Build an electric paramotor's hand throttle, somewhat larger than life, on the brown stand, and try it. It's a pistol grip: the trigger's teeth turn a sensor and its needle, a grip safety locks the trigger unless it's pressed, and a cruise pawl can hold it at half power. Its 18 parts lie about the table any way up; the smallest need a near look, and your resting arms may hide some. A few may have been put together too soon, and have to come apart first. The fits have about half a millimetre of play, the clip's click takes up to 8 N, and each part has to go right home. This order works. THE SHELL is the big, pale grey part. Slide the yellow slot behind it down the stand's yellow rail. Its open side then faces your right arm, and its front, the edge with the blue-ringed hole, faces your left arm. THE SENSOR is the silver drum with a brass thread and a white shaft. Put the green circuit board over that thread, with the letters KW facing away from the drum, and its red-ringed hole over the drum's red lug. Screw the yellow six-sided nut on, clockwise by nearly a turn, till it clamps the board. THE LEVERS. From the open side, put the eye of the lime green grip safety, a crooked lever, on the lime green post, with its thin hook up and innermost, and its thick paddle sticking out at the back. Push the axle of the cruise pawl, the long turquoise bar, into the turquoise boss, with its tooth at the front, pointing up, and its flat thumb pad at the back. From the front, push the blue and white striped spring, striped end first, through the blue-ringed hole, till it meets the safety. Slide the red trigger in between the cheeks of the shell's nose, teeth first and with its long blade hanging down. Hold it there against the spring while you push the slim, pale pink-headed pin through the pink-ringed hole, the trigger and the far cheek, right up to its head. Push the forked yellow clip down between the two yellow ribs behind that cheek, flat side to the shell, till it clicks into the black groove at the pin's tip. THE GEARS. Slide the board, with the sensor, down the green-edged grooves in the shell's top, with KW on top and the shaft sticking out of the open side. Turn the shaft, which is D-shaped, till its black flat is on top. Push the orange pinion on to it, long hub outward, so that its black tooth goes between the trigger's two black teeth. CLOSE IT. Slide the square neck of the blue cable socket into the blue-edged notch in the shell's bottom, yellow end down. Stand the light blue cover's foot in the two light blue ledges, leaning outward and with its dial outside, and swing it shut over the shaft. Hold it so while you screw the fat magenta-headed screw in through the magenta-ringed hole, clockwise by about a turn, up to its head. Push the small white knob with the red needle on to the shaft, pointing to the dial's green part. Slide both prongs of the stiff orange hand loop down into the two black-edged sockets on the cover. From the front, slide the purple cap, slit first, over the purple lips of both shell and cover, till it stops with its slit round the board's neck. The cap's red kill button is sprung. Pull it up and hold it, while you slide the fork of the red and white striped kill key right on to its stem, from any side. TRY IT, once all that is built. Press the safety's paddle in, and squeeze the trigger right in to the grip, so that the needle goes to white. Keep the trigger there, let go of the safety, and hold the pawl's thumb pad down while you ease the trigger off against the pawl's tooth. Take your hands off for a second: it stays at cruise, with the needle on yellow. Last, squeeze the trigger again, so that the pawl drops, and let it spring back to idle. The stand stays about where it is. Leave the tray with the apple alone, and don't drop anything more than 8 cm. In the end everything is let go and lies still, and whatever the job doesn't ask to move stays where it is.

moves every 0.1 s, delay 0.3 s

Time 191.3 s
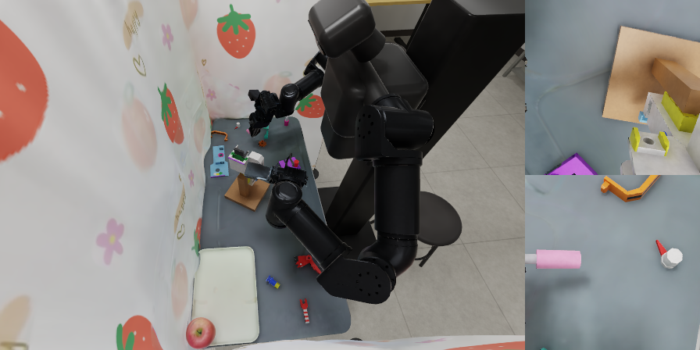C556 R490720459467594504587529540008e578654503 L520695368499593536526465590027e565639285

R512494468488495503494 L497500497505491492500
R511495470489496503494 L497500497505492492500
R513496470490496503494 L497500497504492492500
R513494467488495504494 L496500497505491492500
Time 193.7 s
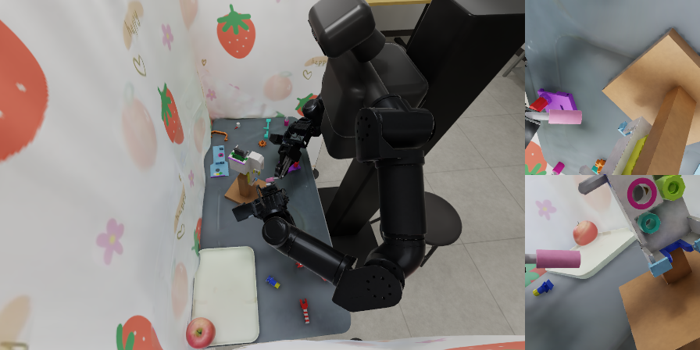C556 R518702386458538418559581508008e592655495 L516697369514573567460442571027e569639285

R506497489496498502494
R505498491497498501494
R503498493497499501494
R503498493497499501494
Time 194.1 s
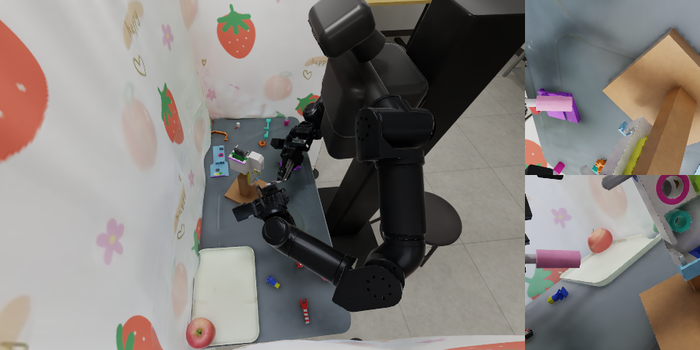C556 R521701381459532414557582503008e591656493 L516697369514573567460442571027e569639285

R504499493
R504498493498499501494
R503498494
R501500497
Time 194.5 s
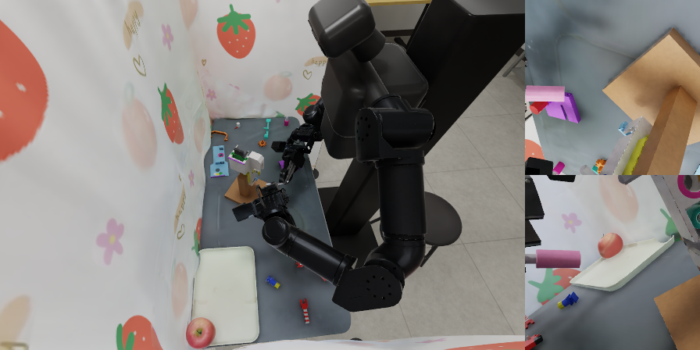C556 R522700378460528413556583501008e591657492 L516697369514573567460442571027e569639285

hold
hold
hold
L500506506
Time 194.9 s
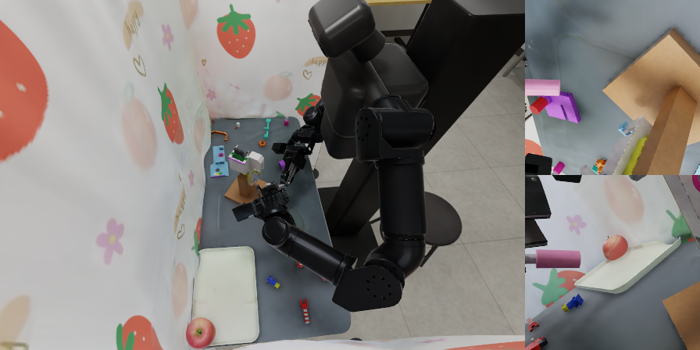C556 R523699376460526412555584500008e591657491 L516697369514573567460442571027e569639285

L501510511501501500500
L502508509
L501507506
L500507506
L501507507
L501506506
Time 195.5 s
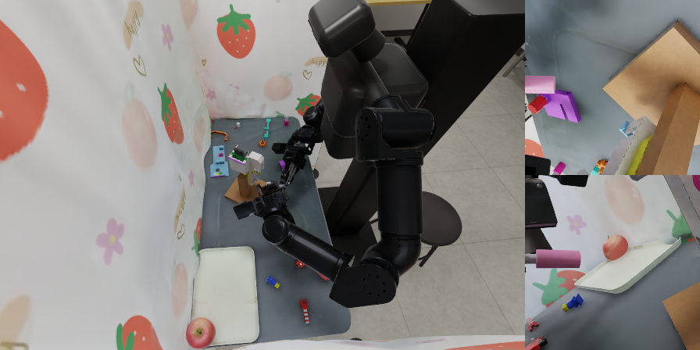C556 R523699376461526412555584500008e591657491 L516700372515572568460442571027e568642287

L501505503
L502505503
L502506504
L502507505
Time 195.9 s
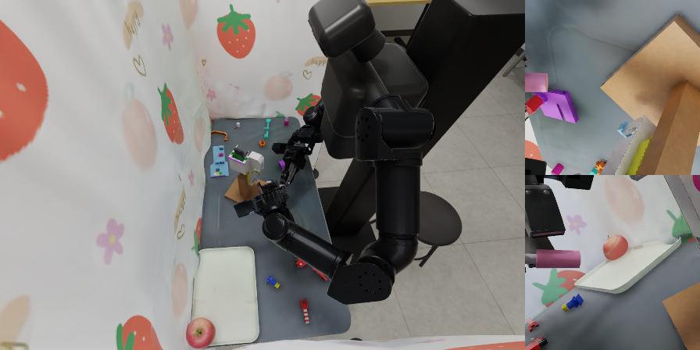C556 R523699376461526412555584500008e591657491 L516702374515572568460441571027e568644289

L501504503
L500502501
hold
hold
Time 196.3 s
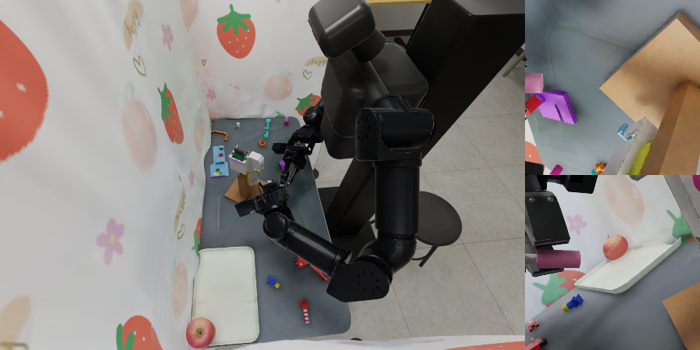C556 R523699376461526412555584500008e591657491 L517704376515572568460441571027e568645290

hold
hold
L501501499
L501501498
hold
L501501498
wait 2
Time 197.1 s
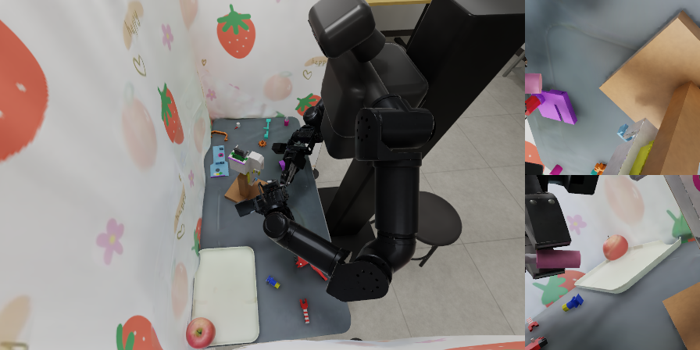C556 R523699376461526412555584500008e591657491 L517704376515572568460441571027e568645290

hold
L500500500500500500474
L500500500500500500474
L500500500500500500484
L500500500500500500487
L500500500500500500487
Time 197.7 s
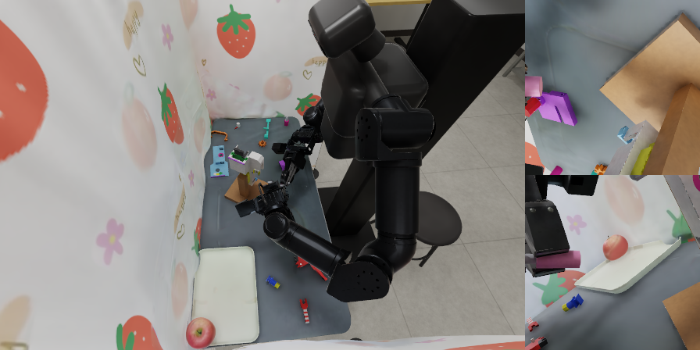C556 R523699376461526412555584500008e591657491 L517704376515572568460441571016e568645290

L500500500500500500487
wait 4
R500500500499500500514
R500500500499500500510
R505497514501501500507
R510494528502502501500
R512496528503502500500
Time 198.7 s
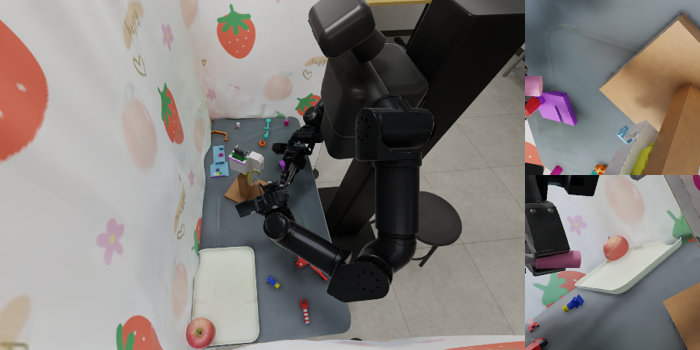C556 R523699376461525412555584500012e591657492 L517704376515572568460441571014e568645290

R508501530507505501500
R503503534509509503500
R504504527507508501500
R503505527508508501500 L504501502500505505490
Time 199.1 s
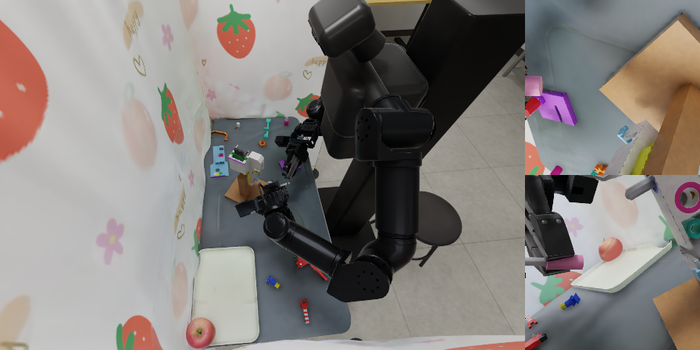C556 R525697385457528414553585501016e594651498 L517704376515572568460441571014e568645290

R499506533510510504500 L508502503500510510490
R501505527507507503500 L507499505501508508490
R501507527507507502500 L507498506501508508490
R497508533510509504500 L509500506501511510490
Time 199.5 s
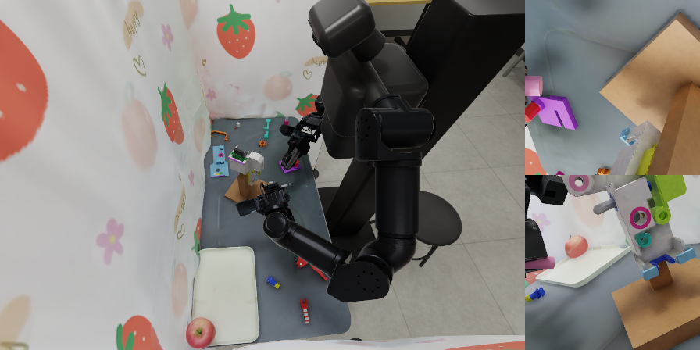C556 R524699397445536425550587505016e601644502 L519705376515573567467440573014e568645290

R500507526508507503500 L507499505501508508490
R499506526508507503500 L506499505501508508490
R496507532510509505500 L509500506501511510490
R498506525507507504500 L507499506501509507490
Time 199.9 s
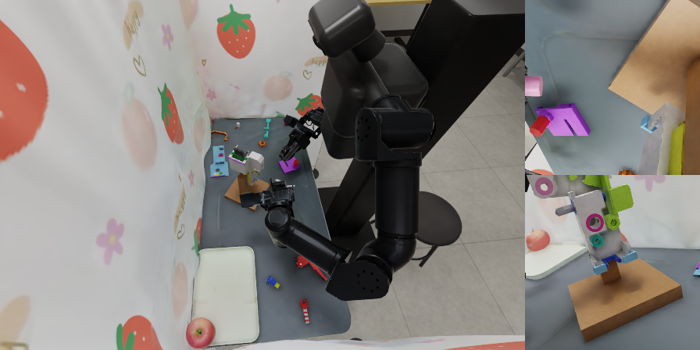C556 R523701409435541436546588510016e606638503 L522706377514575565484437576014e569645290

R499506526508506504500 L507498506502509507490
R495506533511508506500 L508499505502511510490
R498506526508506504500 L506498505501508508490
R498504526508506504500 L507499506501509507490
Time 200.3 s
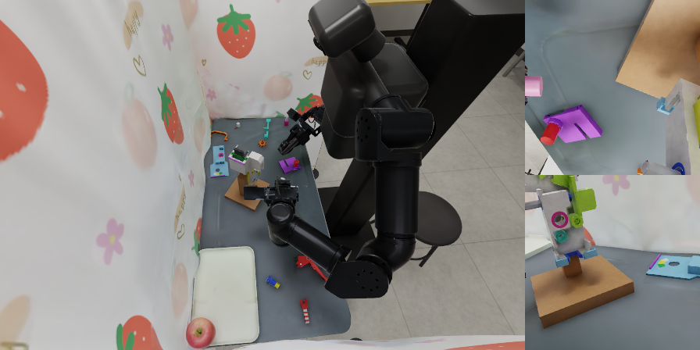C556 R521703420426543449541590516016e610635503 L525707378514576563502436577014e569646291

R495501533510507507500 L509500506502512509490
R497502527508506505500 L506498506502509508490
R498499526509505505500 L506498505501509507490
R495494532511505508500 L510500506501512508490
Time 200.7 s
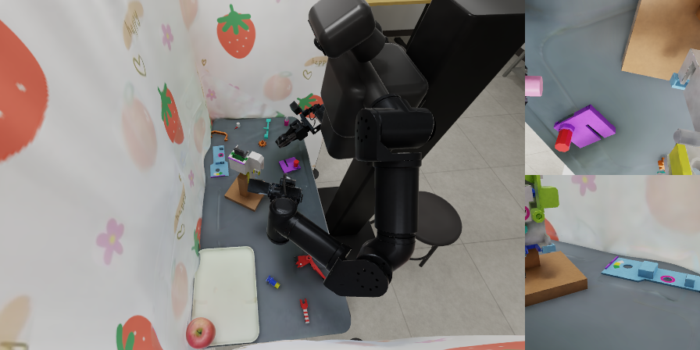C556 R519704432417542462535590525016e613632501 L528707379514577562521437574014e569647291

R497496526508504506500 L507499506501509507490
R497493525508504506500 L507498507502509507490
R494486528511505508500 L510500507502512508490
R496489523509504506500 L509500506501510506490e493496497
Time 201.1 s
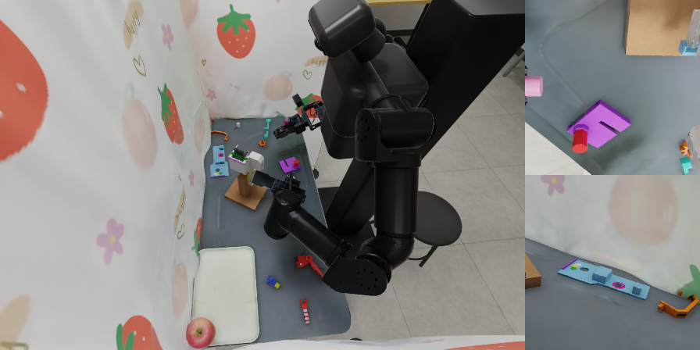C556 R516703444411538474528590534016e616630500 L531708380514578561538439570015e569647292

R497488523508503506500 L509500507501510506490e491494495
R495484527511503508500 L508502504500513509490
R496487522509503507500e506495496 L507500505501510507490
R499496510503501503500 L508501506501511506490
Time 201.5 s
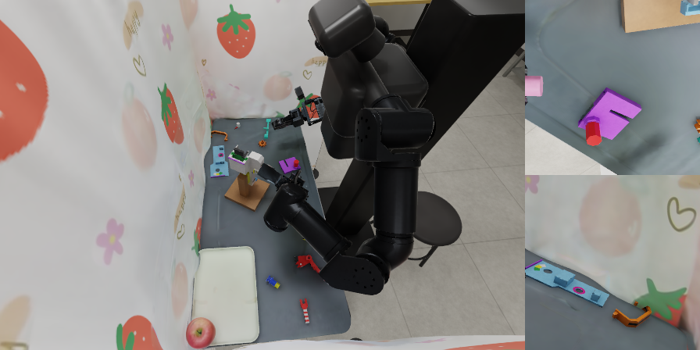C556 R514698454406531484522587544016e617628499 L534709382515579560554443562015e568647292

R501501503 L508504506500515508490
L509504509500517509490
L508505511500517510490
L506506510500517509490
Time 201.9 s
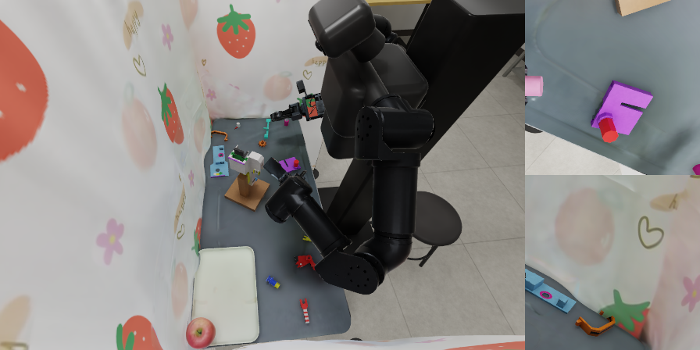C556 R512693460404525490516584551016e619627499 L537710383516581557569450552015e566646291

L504507511500517509490e478496502
L499508509499517509490e475496504
L498508508499518509490
L496508508499517509490
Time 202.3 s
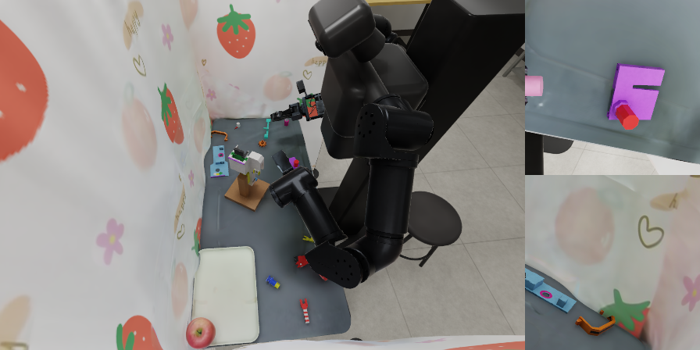C556 R512694461404525490516584551016e619627499 L539714386517584552586461534015e560646292

L497508507498517508490
L495509506497517508490
L494509505497517509490
L495510504497517509490
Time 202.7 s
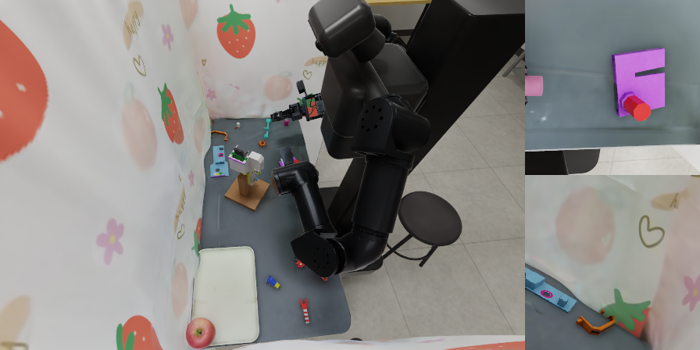C556 R513694461404525489516584551016e619627499 L538718389518587545596474513015e551645295

L496510504496517508490
L497511504495517508490
L496511504495517509490
L497512502495517508490
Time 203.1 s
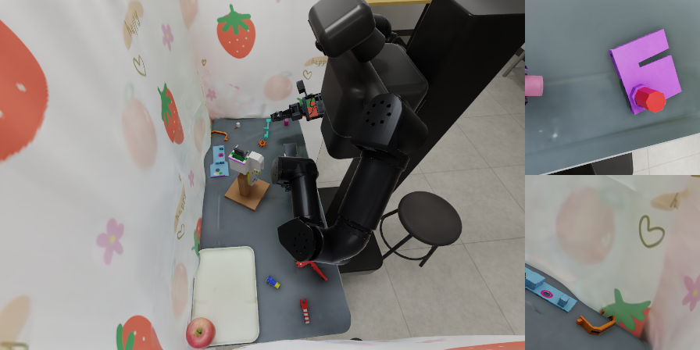C556 R513694461404525489516584551016e619627499 L535722390516592537599486491015e541643299

L498512501495517508490
L499513500497511506490
L501512500499505502490
L500511499
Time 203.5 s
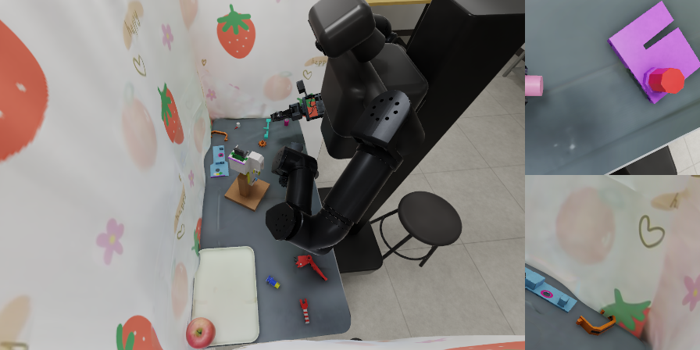C556 R513694461404525489516584551016e619627499 L533727391512596527595497468015e531642305

L499509501500502501490
L500508501
L502508501499502500490
L501507501
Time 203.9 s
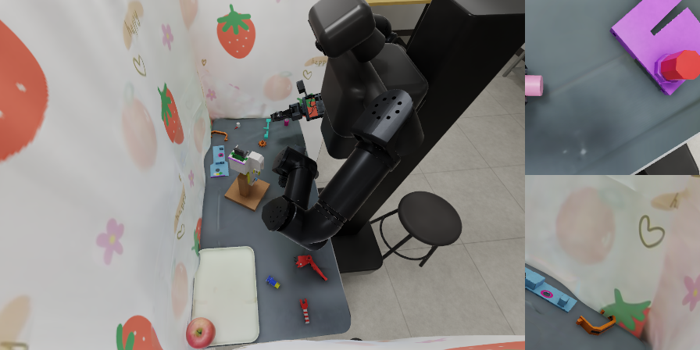C556 R513694461404525489516584551016e619627499 L533732391511597524592499462015e528641308

L502507502
L501505501
L502502501
hold
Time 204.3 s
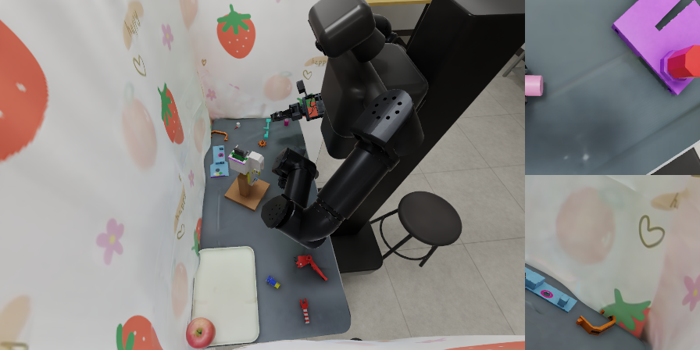C556 R513694461404525489516584551016e619627499 L533735391510597523592500460015e527642310

L501500502
hold
hold
hold
hold
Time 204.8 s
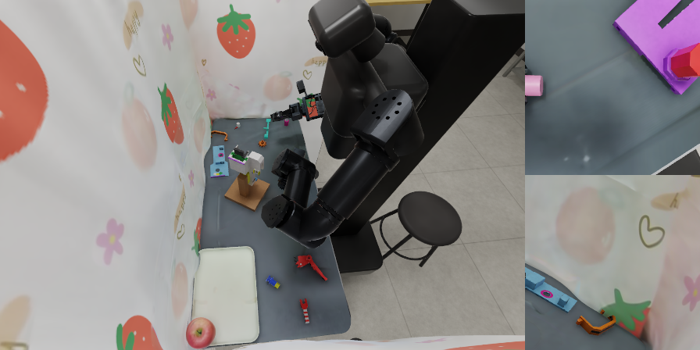C556 R513694461404525489516584551016e619627499 L533736391511597523592499460015e528642310

L501502500501501500490
L500504501
L499505498
L499503499
L501502500
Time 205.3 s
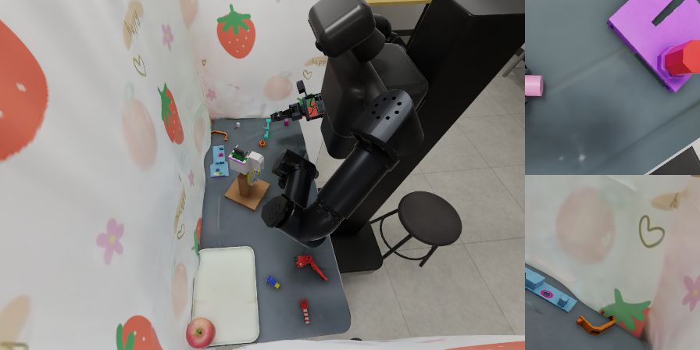C556 R513694461404525489516584551016e619627499 L533736392511597524591500459015e528642310

L500502500
hold
L500502500
hold
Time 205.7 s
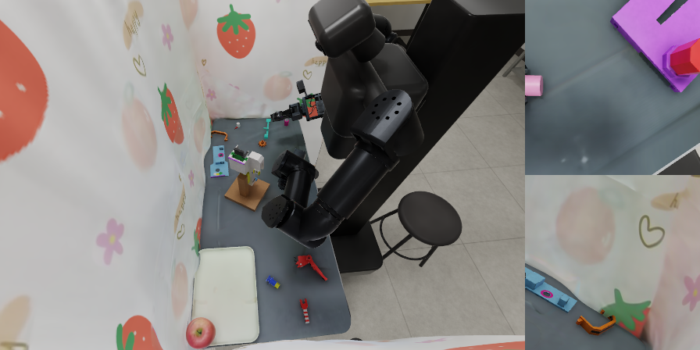C556 R513694461404525489516584551016e619627499 L533738392511597524591500459015e528643310

L500500500
hold
L500499500
hold
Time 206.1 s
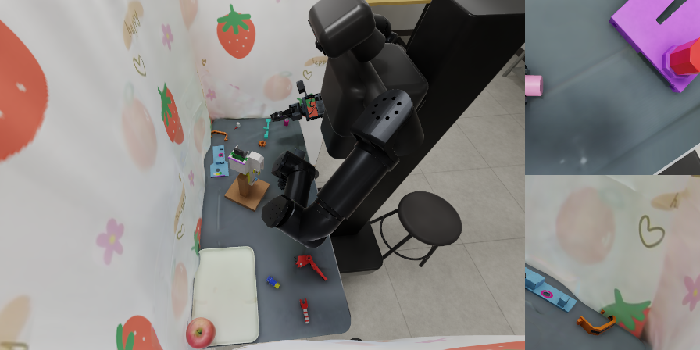C556 R513694461404525489516584551016e619627499 L533738392511597524591500459015e528643311

R500499500500500500521 L500499500500500500514
R500499500500500500521 L500499500500500500512
R500506497506499496514 L499489497500500500510
R500512495512497492500 L497479495
R500513494514496492500 L494473493
R499512494514496492500 L494472493
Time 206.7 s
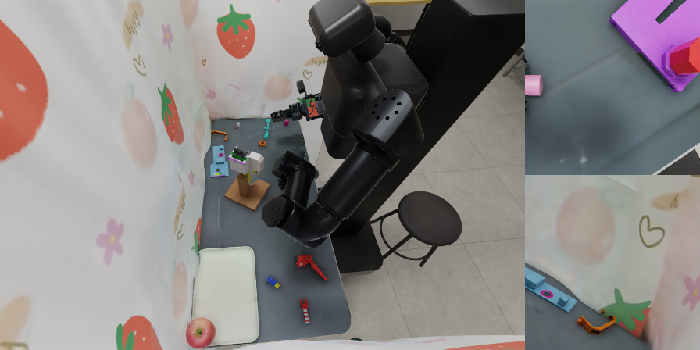C556 R513694460404527489517583553035e618627499 L534737392511597524591500459024e528642310

R499512494514497492500 L496483496
R498511494514496492500 L497494499
R499512494514496492500 L499499499
R498511494515496493500
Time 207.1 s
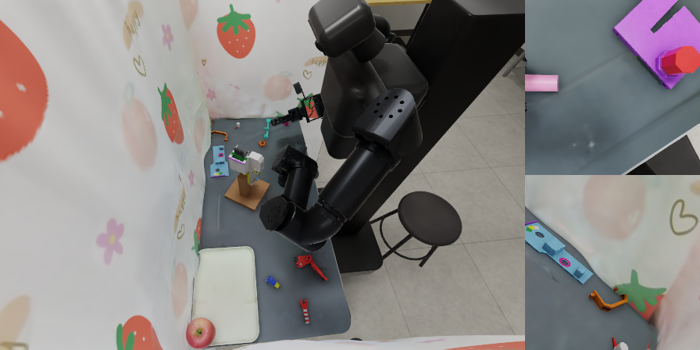C556 R514701458409541492524567570037e617628500 L533728389511597524591500459025e527638307

R498511493514497492500
R498510493514497492500
R497510492514496493500
R497511492513496492500
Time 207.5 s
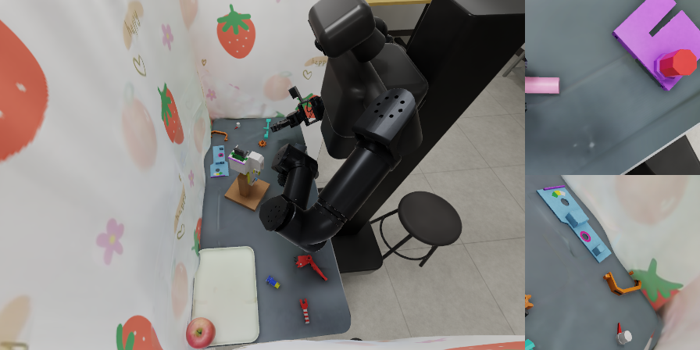C556 R514707456416554498528546584037e615630500 L532727389511597524591500459025e526637306

R497509493512497493500
R496506494511497495500
R497505494508498496500
R497502496504499498500
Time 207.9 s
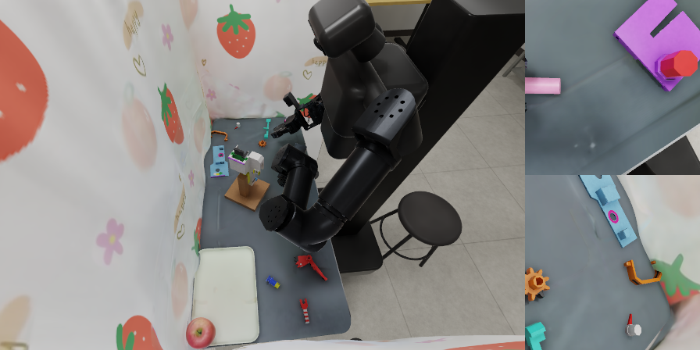C556 R515713454424565507528523593037e612635500 L532727389511597524591500459025e526637306

R497502496504499498500
R499504496506498497500
R498504495506498497500
R498505496507499496500
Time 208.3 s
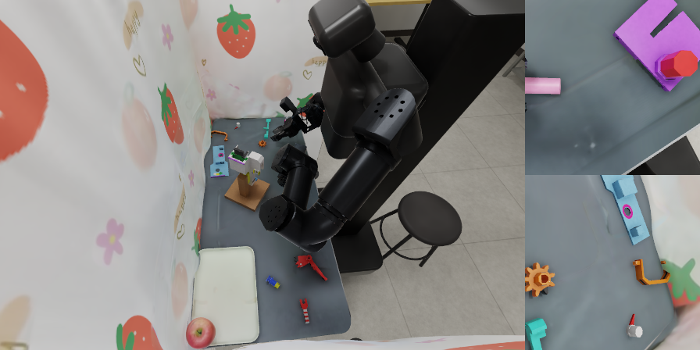C556 R515715453428568512526511596037e610639499 L532727389511597524591500459025e526637306

R497502496504499498500
R496498496
R498498499
R499499499
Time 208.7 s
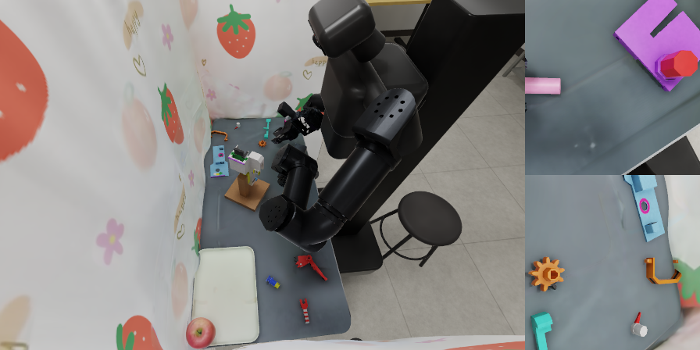C556 R515718452432571517524500597037e608642498 L532727389511597524591500459025e526637306

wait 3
R497498488501493497500 L498496485499492498500
R496496476503485494500 L496493471498485496500
R494494484502490498500 L497496479499489498500
R493494483501490498500 L498495480500489498500
R495496476502485495500 L498493472499485496500
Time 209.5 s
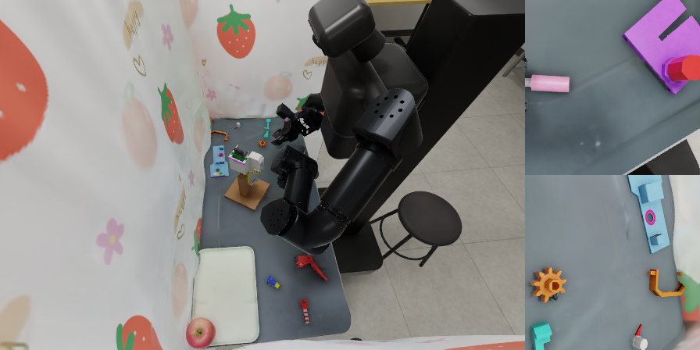C556 R515718448433573513517498599037e605643498 L532726385511597523594497466025e529637303

R492493483502490498500 L496496478498489498500
R492493483502490498500 L497495480499489498500
R496495475502486494500 L498493473499484496500
R493494483501490497500 L496497477498488498500
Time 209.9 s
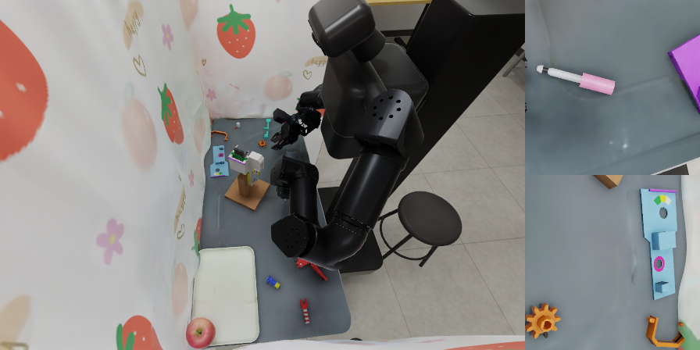C556 R513716440436577504499495600037e598647501 L530723375511597523598493483025e537634294

R493494482501490499500 L496496479499489498500
R500498475503485495500 L498494472499485496500
R497496482502490497500 L496496478498489498500
R496496482501491498500 L496496479498489498500
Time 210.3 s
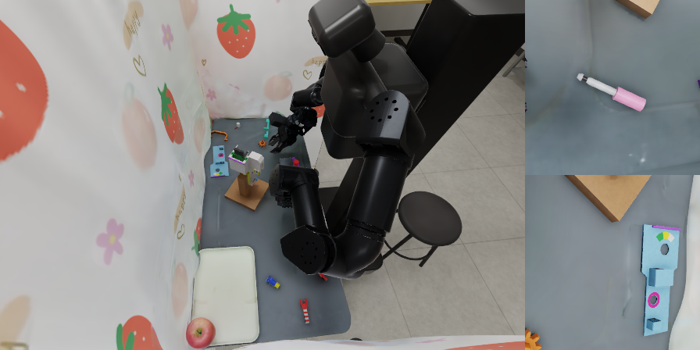C556 R512715433441581496483492598037e591651500 L529721366511597523599489501025e544632288

R506500475502486495500 L498494473499485496500
R502499482501490498500e481509495 L496496477498489498500
R503500482501490498500e481509494 L497499491499496500500
R511504479503485494500
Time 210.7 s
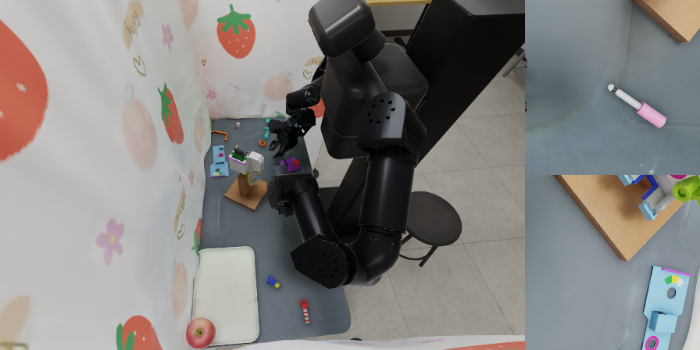C556 R514715425448585489465491593037e584656497 L528719356511597524597484519025e550629283

R512503474503483494500
R511503475502483495500
R515506476502483494500e470509489
R516507477503483494500e467508489 L500501501
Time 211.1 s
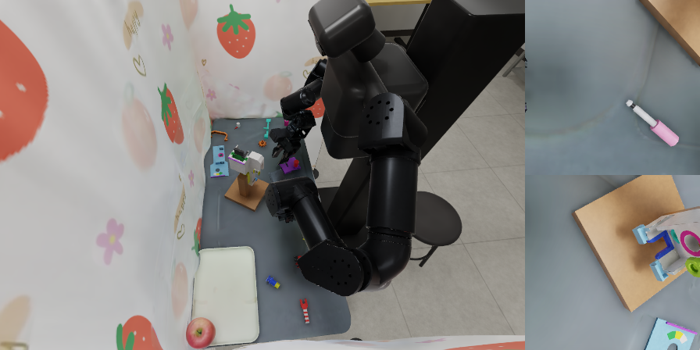C556 R519716416458589483447491584037e576660493 L527718352511597523595484526025e553627281

R515508479504483495500
R515507478503483495500
R515508478502483495500e468504485
R512508480502485495500e464501489
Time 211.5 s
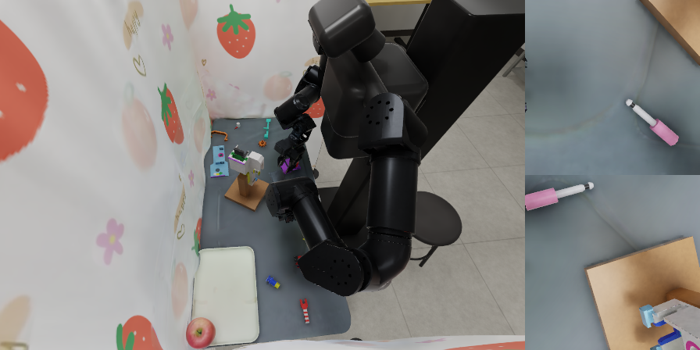C556 R526719407472593478427494568037e566664488 L528718352511597523595483526025e554627281

R506507488502489497500
R501508491501494499500
R501510493501496499500
R501509494501497499500e476495502
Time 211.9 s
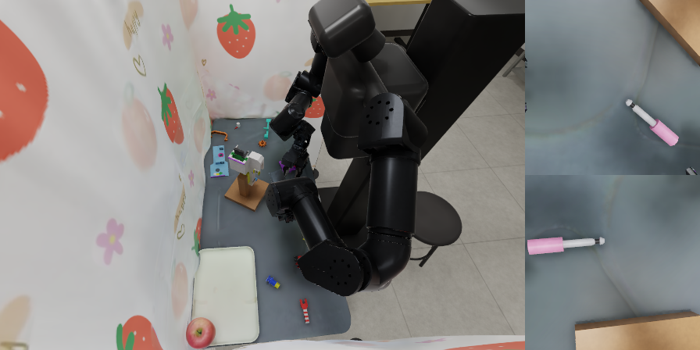C556 R533722400485596476413499550037e555666482 L528718352511597523595483526025e553627281

R500507495500498500500e473493504
R497508500501497501500
R499507499501497500500
R500507498
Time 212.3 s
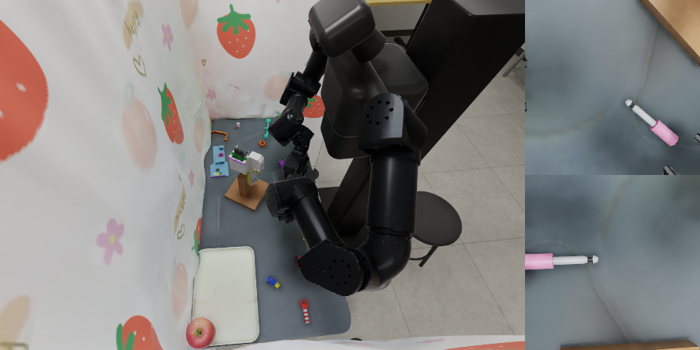C556 R534726396488596475411501545037e548666480 L527718352511597523595483526025e553627281

R500506496501498500500e481494499
R501503497e482494500
R495502502
R498501501
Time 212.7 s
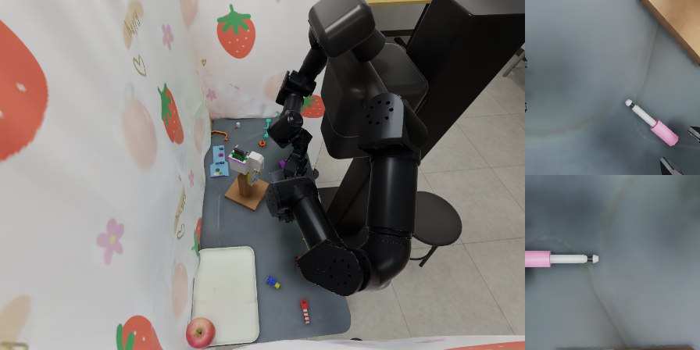C556 R535729396489596476409501542037e543664481 L527718352511597523595483526025e553627281

hold
hold
hold
R499507499
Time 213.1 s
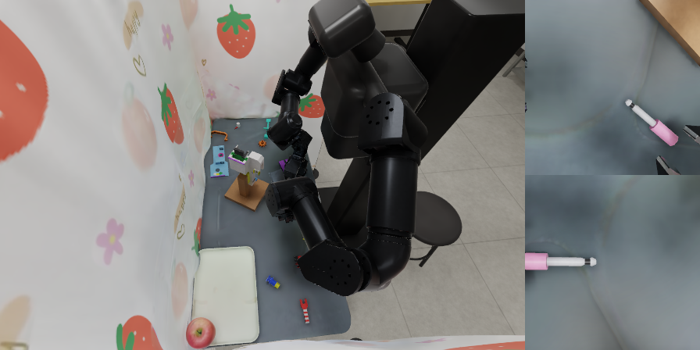C556 R534729395489597476409500541037e539663481 L527718352511597523595483526025e553627281

R498512498
R499509499
R499507498
R499507497e491497500
R499507497e490497499
R498506499
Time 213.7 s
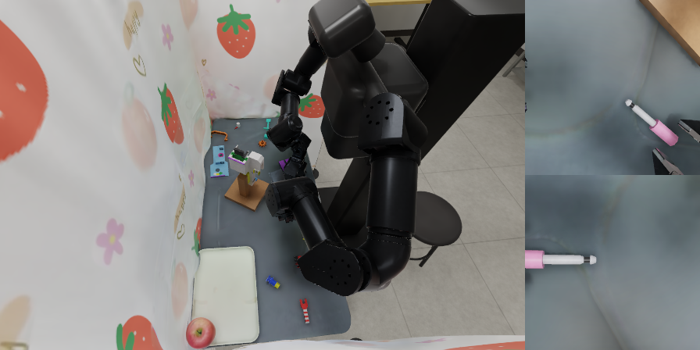C556 R534733395489597477409500541037e539663480 L527718352511597523595483526025e553627281

R498507499
R499507498
R499506498
R500502498
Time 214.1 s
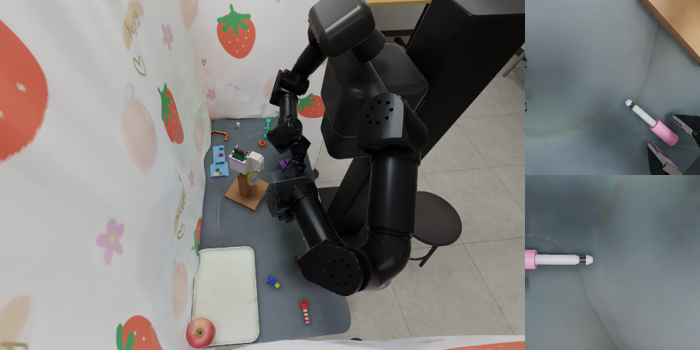C556 R533736394489597477409500541037e536662480 L527718352511597523595483526025e553627281

hold
hold
hold
R500500499499501500464
